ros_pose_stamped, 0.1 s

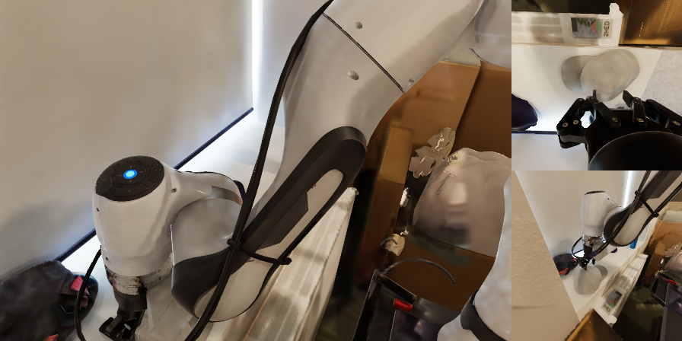R 552 284 134, 21 -1 -98, -1 100 -1, 64. Camera 235 472 670, 38 -73 -57, -88 -47 0
pose: {position: {x: 0.5522, y: 0.2842, z: 0.1339}, orientation: {x: -0.006, y: 0.995, z: -0.004, w: 0.103}}
gripper: {position: 0.0640}

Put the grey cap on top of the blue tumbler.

pose: {position: {x: 0.5573, y: 0.2875, z: 0.1179}, orientation: {x: -0.005, y: 0.995, z: -0.003, w: 0.103}}
